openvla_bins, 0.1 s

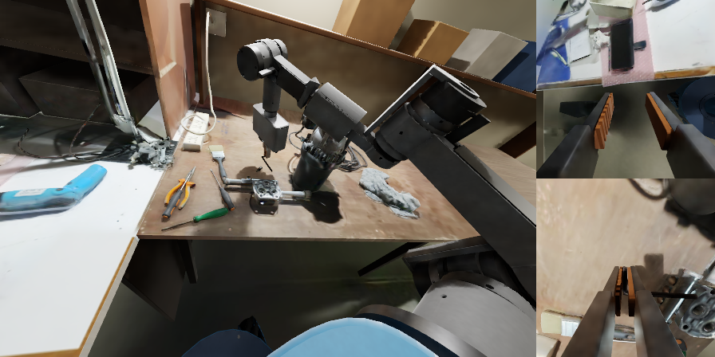R -4 -87 610, -7 64 76, 51 68 -53, 5. L -576 142 0, -42 27 87, 90 28 35, 30. Base. Head -33 48. Camera 431, 22 -70 -68

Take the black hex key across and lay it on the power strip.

128 128 128 128 128 128 0 128 128 128 128 128 128 112 128 128 128 128 128
